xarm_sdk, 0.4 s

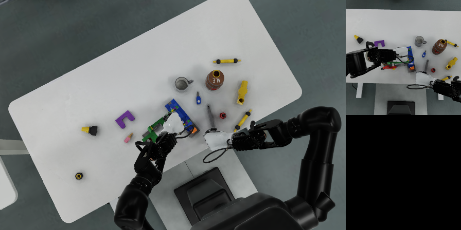R 284 -139 37, -24 -15 -96, 22 95 -20, 32, tips -67 131 180, -67 178 195, -65 125 143, -84 131 131, -103 137 120. L 419 28 87, -5 25 -97, 19 -95 -25, 15, tips 39 117 194, 42 167 209, 45 124 155, 66 127 146, 87 134 139. Camera 343 54 1395, 9 -5 -99, -48 -88 0
right.set_servo_cartesian([284.1, -138.8, 37.0, -168.1, -11.5, 164.5])
right.set_gripper_position(308)
right.move_thumb(-67.2, 131.5, 180.0)
right.move_index(-66.6, 177.9, 195.3)
right.move_middle(-65.3, 125.0, 142.6)
right.move_ring(-83.9, 131.1, 130.7)
right.move_little(-102.6, 137.3, 119.6)
left.set_servo_cartesian([418.5, 28.4, 87.3, -165.4, 0.2, 11.1])
left.set_gripper_position(139)
left.move_thumb(38.7, 117.3, 194.4)
left.move_index(41.8, 167.4, 208.9)
left.move_middle(45.5, 124.2, 154.5)
left.move_ring(66.3, 127.2, 145.6)
left.move_little(86.8, 133.9, 139.3)

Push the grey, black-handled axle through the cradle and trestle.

right.set_servo_cartesian([278.5, -136.1, 9.7, -167.9, -12.0, 164.9])
right.set_gripper_position(0)
right.move_thumb(-66.6, 135.4, 178.0)
right.move_index(-67.5, 171.5, 194.9)
left.set_servo_cartesian([418.5, 28.4, 87.3, -165.4, 0.3, 11.1])
left.set_gripper_position(0)
left.move_index(41.8, 167.2, 208.8)
